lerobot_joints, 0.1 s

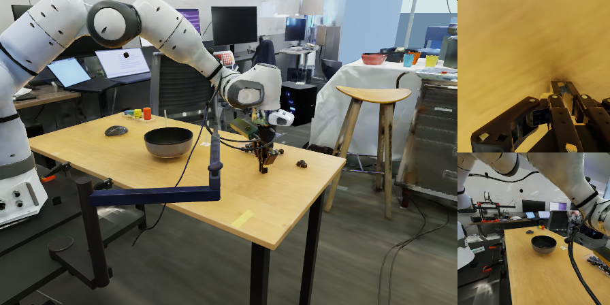R joints -35 51 -3 -79 4 131 -9, 580 -446 13, 0 1 -100, 51 86 1, 9. Camera -316 -940 501, 75 53 -39, 58 -81 0
{"j1.pos": -35.2, "j2.pos": 51.4, "j3.pos": -3.2, "j4.pos": -79.0, "j5.pos": 4.0, "j6.pos": 131.2, "j7.pos": -9.4, "grip.pos": 11}

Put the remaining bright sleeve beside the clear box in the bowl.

{"j1.pos": -34.8, "j2.pos": 48.3, "j3.pos": -3.4, "j4.pos": -80.5, "j5.pos": 3.7, "j6.pos": 129.3, "j7.pos": -9.0, "grip.pos": 0}
